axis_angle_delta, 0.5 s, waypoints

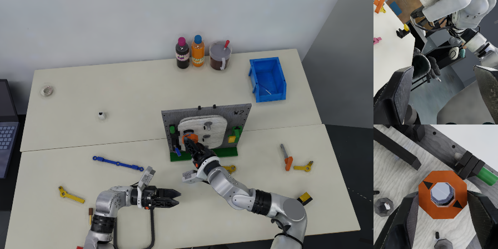R 406 -2 229, 86 43 -28, -2 58 82, 47. L 251 57 179, -14 -99 2, -54 10 84, 61. Camera 79 22 1017, 44 -2 -90, -8 -100 -2

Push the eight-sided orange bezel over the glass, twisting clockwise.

right position: 0.7 0.1 -0.1; rotation: 0.21 0.97 0.10 0.1; gripper: 3.4
left position: 0.0 0.0 0.0; rotation: 0.79 -0.41 -0.46 0.1; gripper: 6.2
